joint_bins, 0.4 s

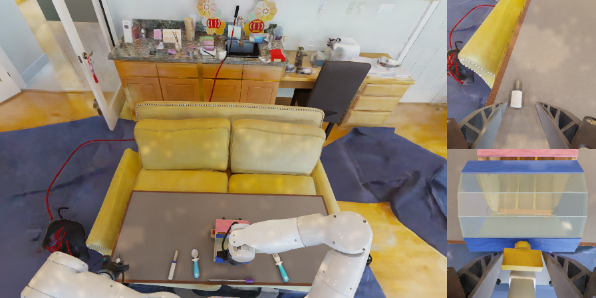R joints 42 -70 -32 -130 -161 -2 -55, 250 -3 411, 10 5 -99, 4 -100 -4, 44. L joints -63 -29 148 -111 -124 -35 -5, 257 540 253, 60 16 -78, 27 -96 1, 35. Camera -59 54 1451, 67 1 -74, 5 -100 3

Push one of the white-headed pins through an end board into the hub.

128 128 128 128 128 128 128 0 139 161 119 156 159 108 133 113
